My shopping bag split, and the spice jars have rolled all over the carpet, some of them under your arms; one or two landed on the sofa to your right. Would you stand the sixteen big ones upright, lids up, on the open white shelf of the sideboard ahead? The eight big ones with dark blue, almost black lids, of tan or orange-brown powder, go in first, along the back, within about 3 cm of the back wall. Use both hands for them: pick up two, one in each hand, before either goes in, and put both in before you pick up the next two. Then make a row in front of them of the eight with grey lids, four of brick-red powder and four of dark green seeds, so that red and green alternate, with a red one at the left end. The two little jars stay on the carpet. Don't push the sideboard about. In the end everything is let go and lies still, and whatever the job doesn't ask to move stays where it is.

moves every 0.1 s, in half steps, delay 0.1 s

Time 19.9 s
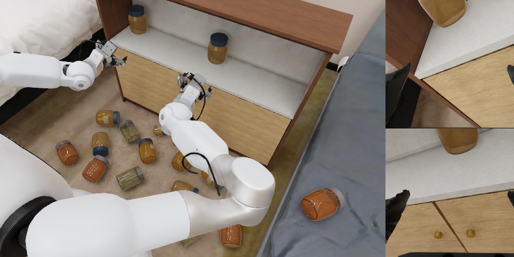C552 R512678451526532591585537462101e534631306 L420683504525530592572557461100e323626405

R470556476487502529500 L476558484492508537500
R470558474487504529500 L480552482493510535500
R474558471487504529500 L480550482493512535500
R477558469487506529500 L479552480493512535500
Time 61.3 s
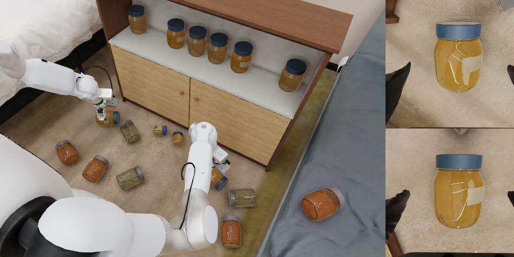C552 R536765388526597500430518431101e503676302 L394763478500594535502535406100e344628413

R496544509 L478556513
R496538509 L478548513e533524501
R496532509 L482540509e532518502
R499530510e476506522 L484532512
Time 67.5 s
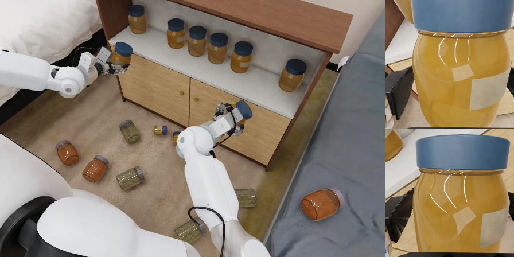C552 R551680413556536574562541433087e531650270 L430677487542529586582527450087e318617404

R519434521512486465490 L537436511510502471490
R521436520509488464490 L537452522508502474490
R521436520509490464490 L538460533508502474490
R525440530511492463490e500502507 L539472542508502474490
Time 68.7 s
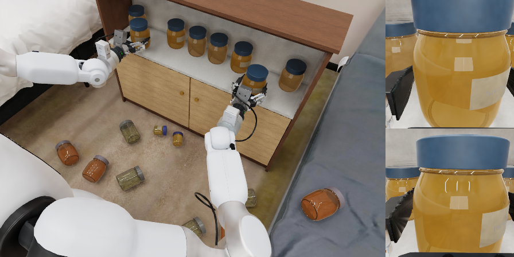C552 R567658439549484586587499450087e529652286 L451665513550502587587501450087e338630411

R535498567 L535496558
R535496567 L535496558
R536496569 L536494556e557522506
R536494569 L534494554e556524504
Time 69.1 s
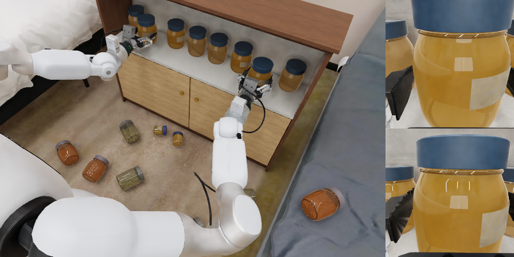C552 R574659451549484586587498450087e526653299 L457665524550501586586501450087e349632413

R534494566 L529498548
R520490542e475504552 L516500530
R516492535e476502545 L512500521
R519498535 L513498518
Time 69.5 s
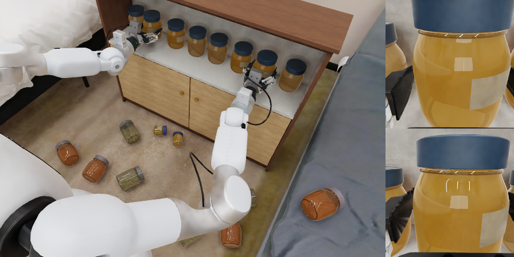C552 R579659461549483586587498450087e521653311 L461666532550501587587501450087e357635413

R515500526 L513496511
R510494520 L512494509
R509496518 L513496511
R510502517 L513500511
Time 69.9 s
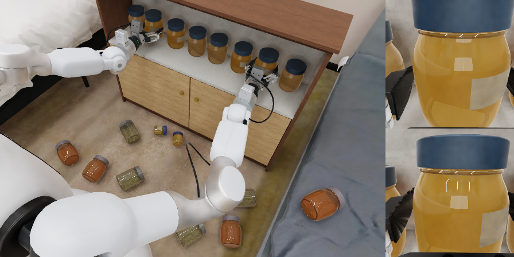C552 R582660465549484586587498450087e518652317 L462667534550501587587501450087e360636413

R507502516 L511504510
R503500510 L508502505
R502502508 L507504503
R502504508 L508506502
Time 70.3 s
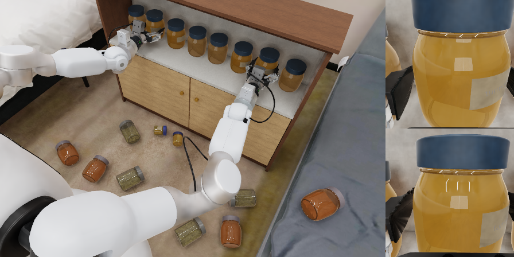C552 R583662467549483586587498450087e516652321 L463668536550501587587501450087e363637413

R503506505 L507506500
R500506504 L507506500
R502508503 L507508500
R502506503 L506506499
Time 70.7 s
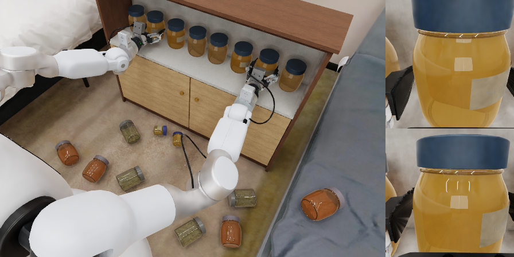C552 R583664468549483586587498450087e515652323 L464670537550501587587501450087e365638413

L505502497
R499494503 L505498497
R499492503 L505498497
R500492500 L505498497
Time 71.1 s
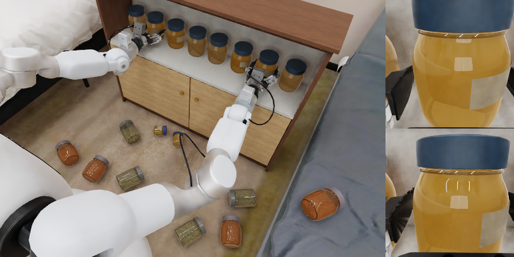C552 R583665468549483586587499450087e514652324 L464671537550501587587501450087e365638413

R500496500 L505498497
L503498498
hold
hold
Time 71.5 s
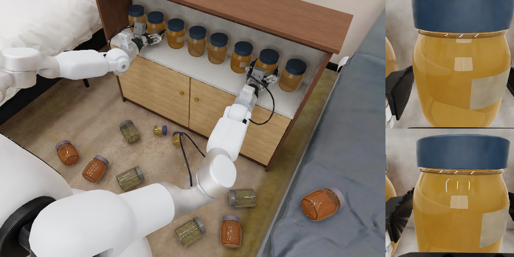C552 R583664468549483585587499450087e514652324 L464671536550501587587501450087e366638413

hold
R500500500500500500514 L502500499500500500514
R500500500500500500510 L502500499500500500510
R500500500500500500507 L500500500500500500507
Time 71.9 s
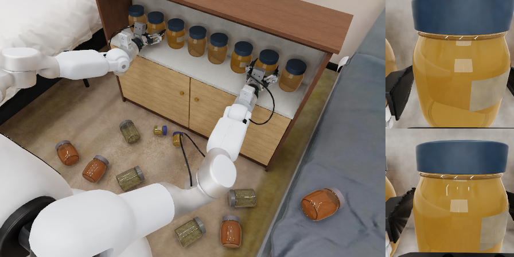C552 R584663468549482585587499450094e514651325 L464670536550500587587500450094e366638413

R500510500 L500506500
R499510498 L498508501
R499508498 L498506501
R500506500 L498506501
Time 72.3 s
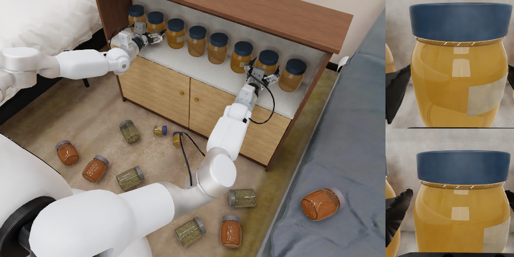C552 R583663469549482585587499450096e514652324 L464670536550500587587500450095e365638413

R494506485 L490504483
R484502470 L481502467
R474500453 L472500449
R472502442 L469498440
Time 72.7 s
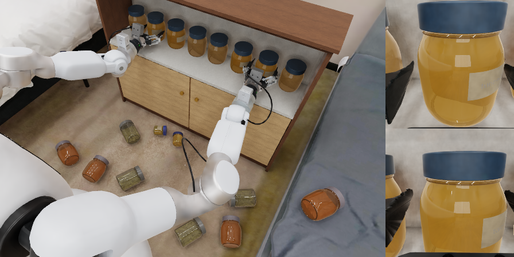C552 R580663464550482585586500450096e517653317 L460670531549500587587500451095e358637413

R470504439 L470498434
R469502440 L469498432
R469502440495500496500 L469498432497502502500
R468502438492500495500 L467500433496502505500e431496483
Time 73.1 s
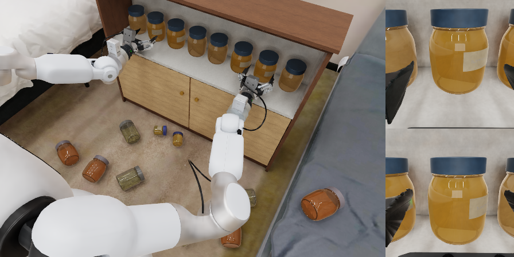C552 R574663453550483585586498449096e523655302 L453670519549502587587501451095e344635411

R468500438487500494506 L470498434492502507506e432494480
R469500440483500491506 L467500436489500509506
R469496440479500489500e524484427 L470496434488502512505
R469500440476500487500e523478428 L472498433487502513500
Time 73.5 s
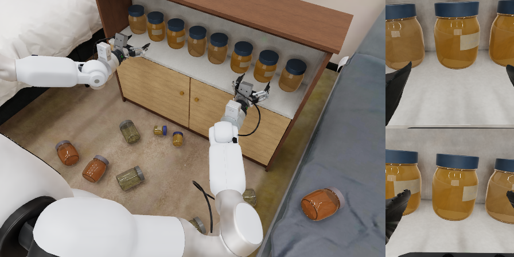C552 R567663441550491586585487450101e528653288 L446670506549511587587504451100e332632408

R473504439472500484500 L476504433486502515500
R473508439469498483500 L483512433484502516500
R480516442469496483500 L494524436484502516500
R483524445471496482500 L502532441484502516500e491504493
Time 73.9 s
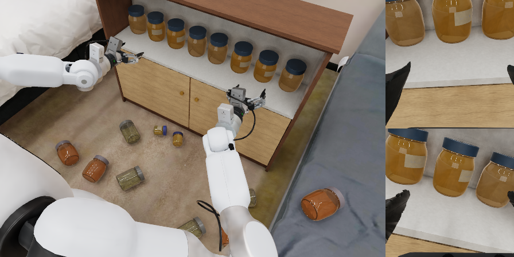C552 R561666431548505587584468456101e532647277 L442674493546527584586509450100e325628406

R493540453468496482500 L507542442484502516500e498510497
R497548460469496483500 L507544445483502515500
R502548464471494482500 L508546444482502517500
R501548467471492482500 L508544444484502516500
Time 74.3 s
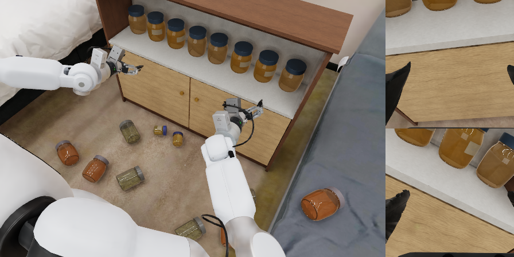C552 R559677423546519587580449468101e535641270 L442684482542544580584514448100e325629405

R506548466469492483500 L511542444484504516500
R504546467469492483500 L508544447482504517500
R504544467472492484500 L506542448483504515500
R502546468472490484500 L508542447483504515500
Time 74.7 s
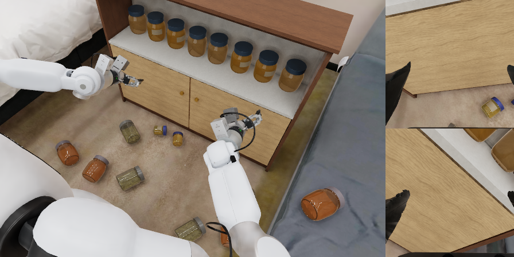C552 R559688416544533583575435486101e536637267 L443694471537558572581517444100e328630407

R504548467472488484500 L505546446484504516500
R504546467472488484500 L506544448484504516500
R506546464473488486500 L505546446481504516500
R506546466473486486500 L506544448483506515500
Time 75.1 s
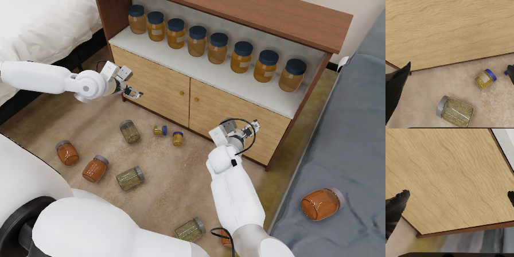C552 R558700410540546579568427508101e537633265 L443704460531571563578519440100e332631408

R507546465471484487500 L503544450483506515500
R507546465471484487500 L501546451481504516500
R510544466473484486500 L502546452483504515500
R507546465474484488500 L504546451483506515500
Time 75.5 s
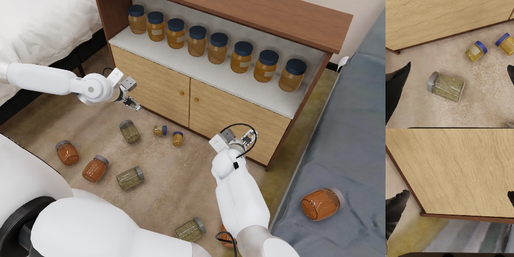C552 R558711402535559573558425532101e538629264 L443713449524582552573519435100e337632410

R507544465474482488500 L500548449481506516500e535484516
R507544465474480488500 L498548450481504516500e539478519
R507544465475480489500 L498544457486506515500
R506544466475480489500 L499546456483506515500
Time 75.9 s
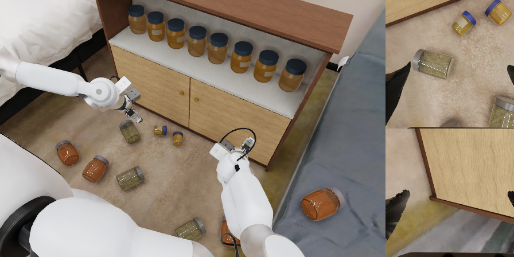C552 R558722395530570565546430554101e539627265 L443723438517590539569518429100e344630412

R505544465476478491500 L496548451481506516500e540486513
R504544467477478493500 L497548453483506515500e546480515
R506546466476478491500 L497546455483506515500
R504546467477476493500 L497546455482506513500
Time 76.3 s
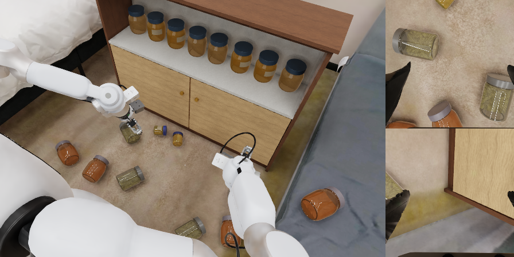C552 R558733386525579556531439573101e540625267 L442733427508597525564515424100e352629415

R501544467478474494500 L498548454482506513500e547488509
R505544465477476493500 L494552450480504514500e555482509
R504544463478476494500 L493546457483506515500
R498546466479474496500 L494546459482506513500
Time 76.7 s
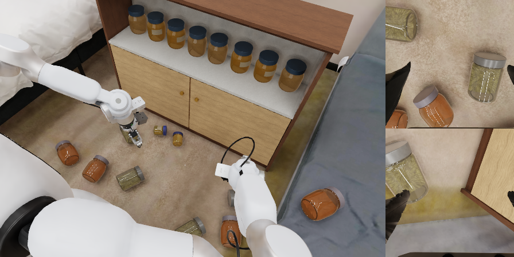C552 R557743378518587546514452586101e540625269 L441743416499599511559509420100e361628416

R505546465482476497500 L496550454481506511500
R502546464485478498500 L493552453482506513500e573470505
R504540467487484498500 L492548458488506512500e568476501
R500532472492490498500 L493542469493504509500
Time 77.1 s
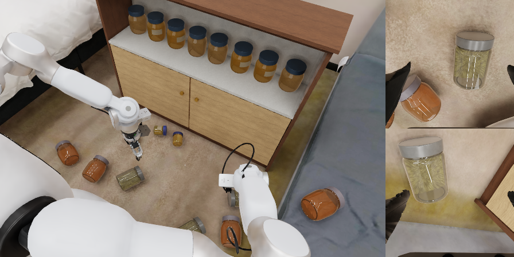C552 R557752370513592538500462593101e540626272 L440753405492600497556502417100e371627416

R500520484495494499500 L494528478494502506500
R496516486 L495524480e534488498
R501514490497496499500 L497524479497500502500e538482498
R499510491 L494514490
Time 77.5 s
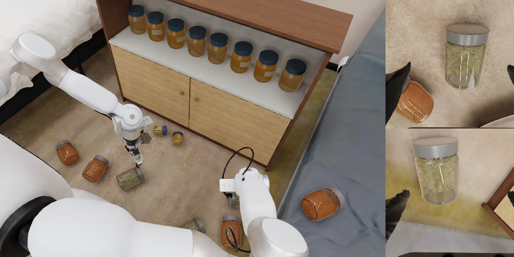C552 R557756367513593536496465593101e540626272 L440759399490599493555500416100e378626415

R498510492 L496510498
R498512492 L500510496e527484498
R499516487498498501500 L499514487498502501500e533482497
R499514487 L496512493
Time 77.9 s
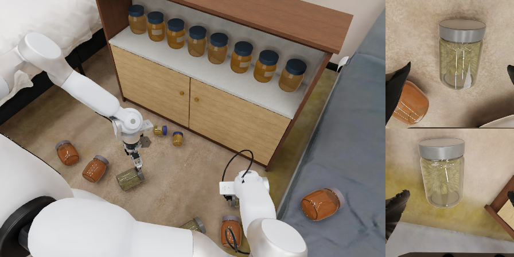C552 R557758365512593535496465594101e540627272 L439761397489599492554500416100e383624415

R499508491 L497508499
R498508492499498498500 L500508496
R499510491 L500510493e524488497
R499510491 L499510491e527484495
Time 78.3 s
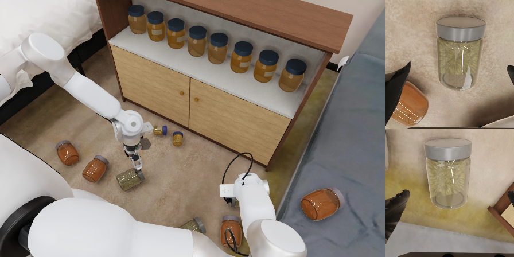C552 R557760364512593535495466594101e540627272 L439763395489599492555499416100e385623414

R499510491 L496506498
R501510490 L498508497
R499508491 L499506494
R501504495 L500504496
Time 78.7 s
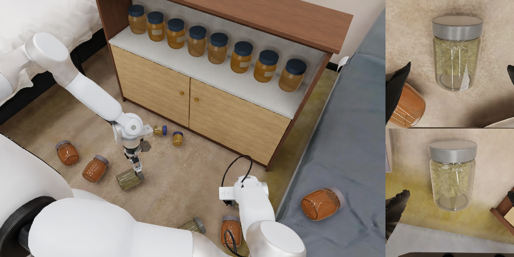C552 R557761362512593535495466594101e540628272 L439764394488599493554500416100e388623414

hold
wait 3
R508518505 L493516497
R512534509500498500500 L487530494
R514550515 L480540491498502501500
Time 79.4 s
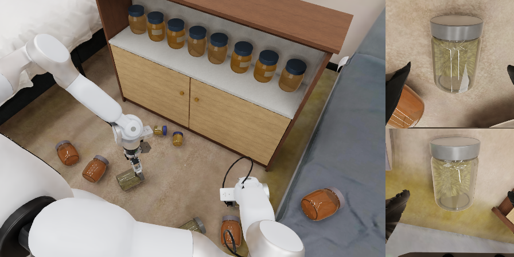C552 R559764363513593535494465594101e539630274 L438767394489599493554500416100e388625413

R514556520 L480544491
R510550517 L484540493
R505542516 L486534492500502500500
R504538514 L490530494
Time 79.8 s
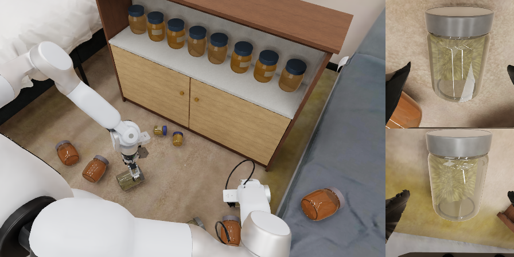C552 R563773366513593535494466594101e537636281 L435775392489599492553500415100e389630412

R504536514 L489532493e511516491
R504534514 L490532494e511518491
R502534515 L488532496
R503534517 L491532496
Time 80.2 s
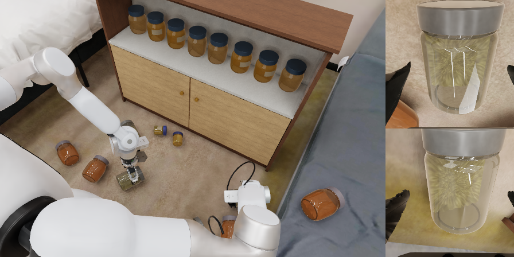C552 R565780368513593535494466594101e535641286 L433781391489599492553500415100e390633411

R503534517 L490532494
R499530514 L496528498
R494528513 L498524501
R494516510499498503465 L498512501500500500466
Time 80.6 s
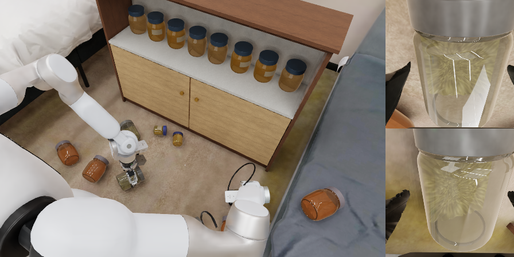C552 R566786370513593535494466594101e532645291 L432787390489599492553499415100e390637409

R499506505499498503465 L493504497501500502466
R505496504500500500473 L496498498500500500473
R501494502500500500487 L496494498500500500488
R499486503500500500487 L498482501500502500488
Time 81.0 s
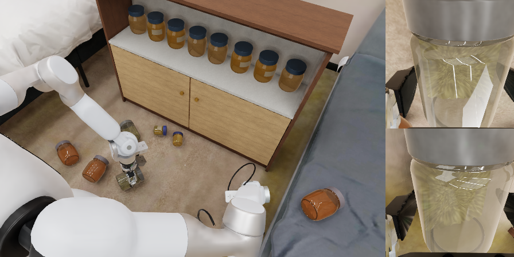C552 R565786370511593534493466594080e532646292 L431787389488599493553500415079e390637409

R501480502502500499487 L502472503500500500488
R505458504 L506446506
R504442502 L508424505
R507420503504506500490 L515418510502500496490
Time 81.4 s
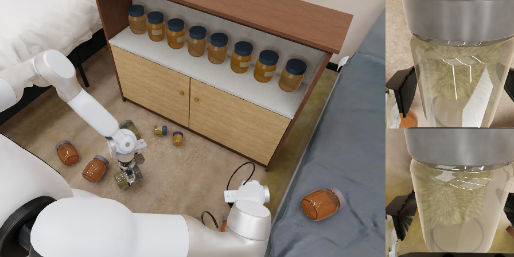C552 R564781369511594534493467594080e534642288 L431778389487599492553500415079e388631412

R507408500506510499490 L516422511506500494490
R507404500512516500490 L515428514508500493490e471452517
R505404501514520501490 L516432516508500490490e471454515
R504416500514524501490 L522440522510498489490
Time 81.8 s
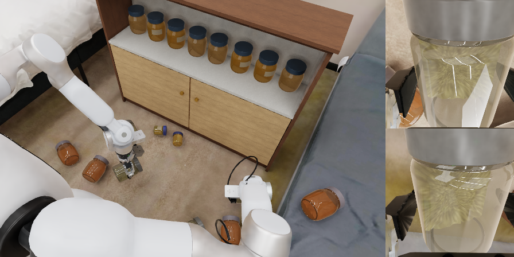C552 R564765368515592537503462593080e538633278 L433764392491600497554503416079e384621415

R505424501515526502490 L522444524511498491490
R501436502515522502490 L525446530512496488490
R503444501514520501490 L528446535513496487490
R502456503510516501490 L525452534513498487490
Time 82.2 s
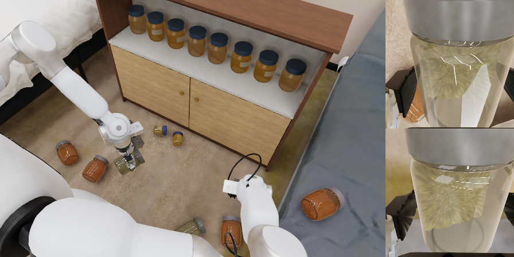C552 R565753367521588543519454587080e539627268 L436754398498600506556506418079e380615417

R501466502508512502490 L524458528510498489490
R500478504505506501490e498500480 L514476515506498494490
R503488505 L509488507
R500494504 L504496500
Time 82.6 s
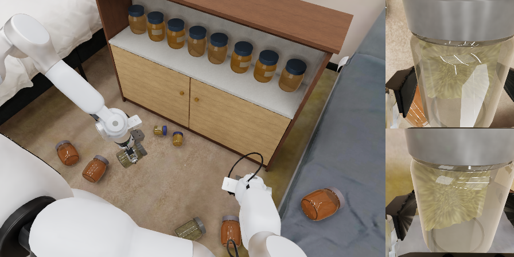C552 R565749367522587544523451584080e539626264 L439750401502599511557508419079e378611417

R499496503 L504496502
R501494506 L505496504
R502494508 L505496504
R503494505 L505496504
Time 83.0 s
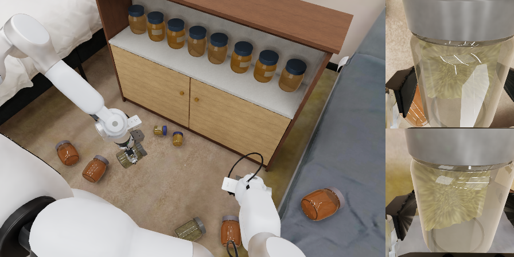C552 R564749367522587544524451584080e539626264 L439750401503599511557507418079e378611417

R502496503 L502498503
R502496503
R501498502
R501498502
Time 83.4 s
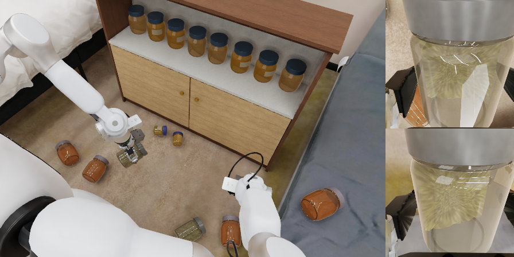C552 R565749368522587544523451584080e539626264 L439749401503599511557508419079e378611417

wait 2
R500482507502502499490 L507488508
R498464515 L512476516
R499438529508512502490 L522456533504500495490
R502420538514520503490 L528444544508498493490
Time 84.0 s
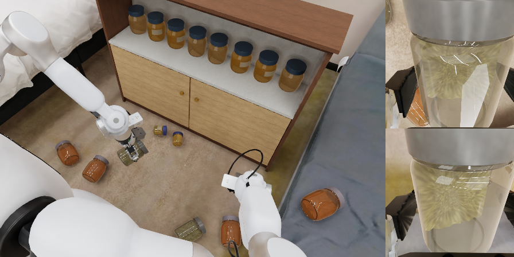C552 R565743370524586545527449582080e539624262 L441745404504599512557508418079e377608417

R503420536519526505490 L535430551514496489490
R502428531522530506490 L539424554519496484490
R502438527522530506490 L539422554521496481490
R498444524522528506490 L536422556522494478490e459482501
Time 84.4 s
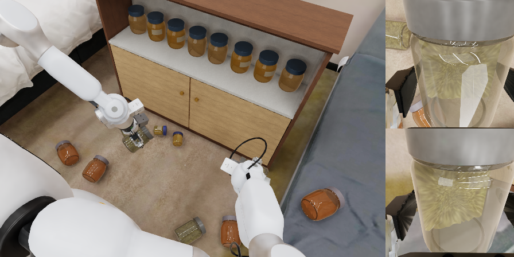C552 R566727378531579552545439566080e539622259 L449731416513596524561512421079e373601418

R496444525523526507490 L536422553522494478490e456488501
R498444524524526509490 L536424548522494478490
R501444525524528509490 L539422549522494478490
R501446525524526509490 L535422551522494478490
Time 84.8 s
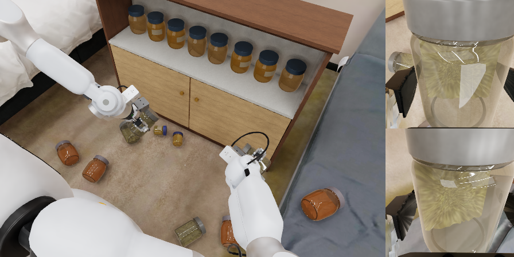C552 R567714384539572558560433543080e538622256 L456715427527587540566514426079e366597418

R499446529526524508490 L537422555522494475490
R502446527527524510490 L536422553522496475490e469502500
R500446528527524510490 L535422551521496476490e469508500
R502446527527524510490 L534424549520494474490
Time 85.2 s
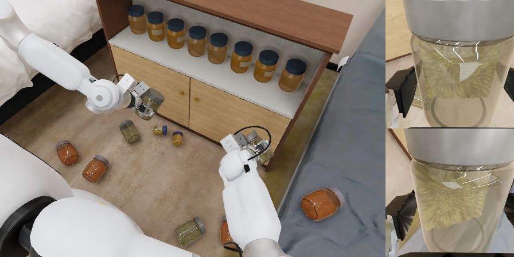C552 R569701389546562563570431516080e538624256 L464699439539574555571514431079e361596417

R498448532528520511490 L535424551521496476490
R498448532529520513490 L535424551521496476490
R501446532529520513490 L537420555521496473490
R500444535530518512490 L536420556520496474490e487514501
